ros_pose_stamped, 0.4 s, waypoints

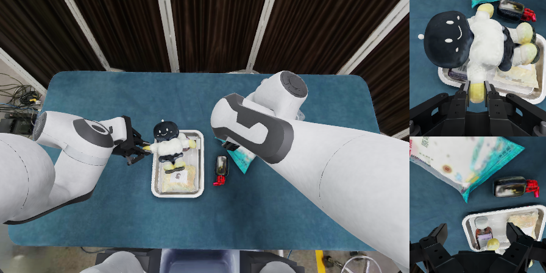R 455 -63 154, 3 33 -94, -100 10 0, 85. L 397 207 112, 15 -51 -85, -96 -29 0, 19. Camera 161 0 868, 36 1 -93, 6 -100 1
right_pose: {position: {x: 0.4552, y: -0.0628, z: 0.1536}, orientation: {x: -0.662, y: 0.731, z: 0.113, w: 0.125}}
right_gripper: {position: 0.0850}
left_pose: {position: {x: 0.3968, y: 0.2070, z: 0.1118}, orientation: {x: 0.771, y: -0.574, z: 0.220, w: 0.163}}
left_gripper: {position: 0.0188}

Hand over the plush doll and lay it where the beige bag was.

right_pose: {position: {x: 0.5209, y: -0.0722, z: 0.1136}, orientation: {x: -0.537, y: 0.840, z: 0.055, w: 0.059}}
left_pose: {position: {x: 0.3674, y: 0.3653, z: 0.1079}, orientation: {x: 0.770, y: -0.575, z: 0.220, w: 0.166}}
left_gripper: {position: 0.0004}
